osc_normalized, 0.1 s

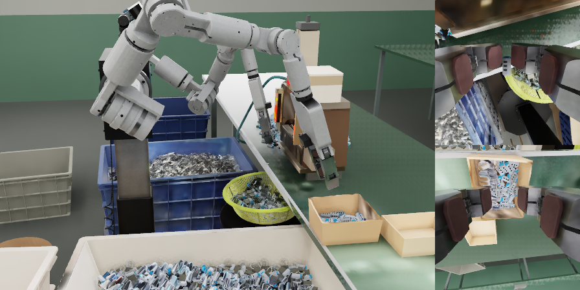R 597 -516 178, 35 8 -93, 0 100 9, 53. L 577 106 79, 24 -18 -95, -31 -95 11, 17. Camera 84 -1769 769, 13 93 -34, 99 -14 0

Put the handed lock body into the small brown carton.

[0.000, 0.000, 0.000, 0.000, 0.000, 0.000, -0.04, 0.008, -0.002, 0.000, 0.014, 0.003, 0.014, 0.67]
